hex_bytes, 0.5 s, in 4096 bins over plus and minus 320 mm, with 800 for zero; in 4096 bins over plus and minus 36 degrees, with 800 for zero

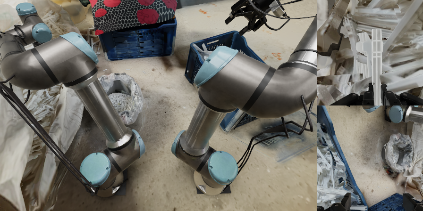R 307 477 667, -58 82 -1, -82 -58 -2, 88. L -615 786 776, -14 99 -5, -94 -15 -32, 15. Camera 934, 1 85 53, 100 -1 0

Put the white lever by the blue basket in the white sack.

8008008008008008000098007FA8127FF7FE807FF4
